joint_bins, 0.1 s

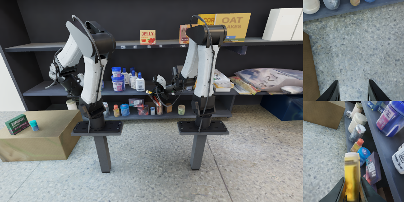R joints 17 95 21 38 -48 -57, 267 -16 61, 29 87 -40, 90 -10 43, 16. L joints 55 66 30 -44 30 64, 174 332 58, 49 -17 -85, -21 -97 7, 32. Camera -556 -1 439, 89 -1 -46, -1 -100 0

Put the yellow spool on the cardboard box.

135 135 132 134 128 126 23 123 127 130 123 128 128 84
